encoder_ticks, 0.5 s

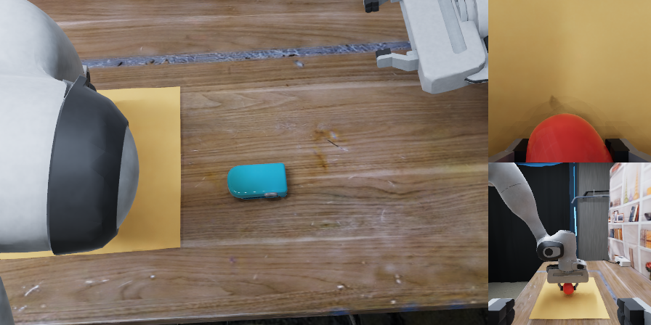R joints -44 25 35 -115 64 99 -88, 564 -174 286, -1 98 -19, 100 0 -2, 77. L joints -18 34 16 -124 -22 156 -30, 549 250 30, 0 0 -100, 100 1 0, 52. Camera 28 31 906, 50 -3 -87, -7 -100 0
1544,2330,2441,736,2774,3170,1048,77,1841,2438,2230,635,1796,3819,1709,52

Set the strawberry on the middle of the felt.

1544,2330,2441,736,2774,3170,1048,78,1838,2430,2233,629,1797,3818,1707,70
